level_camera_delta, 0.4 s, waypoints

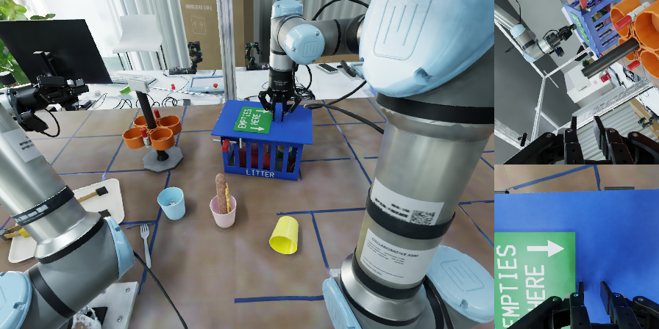R 94 445 699, 0 100 1, 98 0 -19, 26. L -502 324 701, 91 -3 42, -21 84 51, 22. Camera 651, -1 68 73, 100 2 0

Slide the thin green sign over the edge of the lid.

R475500500500500500499 L500500500500500500499
